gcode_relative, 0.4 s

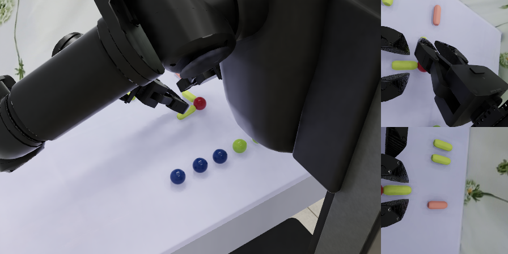R 392 -30 45, 59 4 -81, 7 -100 0, 29. L 341 22 48, 6 -69 -72, -100 -9 0, 33. Camera -402 466 823, 60 -38 -70, -53 -85 0

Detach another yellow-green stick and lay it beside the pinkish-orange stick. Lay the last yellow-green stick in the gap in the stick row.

T1 G91 G1 X1.1 Y0.9 Z-22.8 A0.0 B0.0 C-0.3 S14.4
T2 G91 G1 X-0.8 Y-2.1 Z-22.5 A0.3 B-0.2 C0.5 S14.6
